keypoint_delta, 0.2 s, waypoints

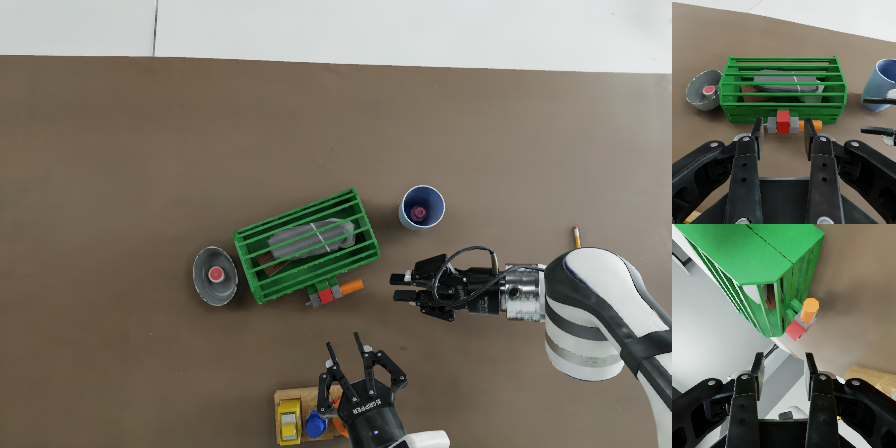R 125 750 7, -92 38 4, 26 69 -68, 37. L 30 702 -83, -29 55 78, 94 -1 35, 39. Camera 875, 2 99 15, 100 -2 0

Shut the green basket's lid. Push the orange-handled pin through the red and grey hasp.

done
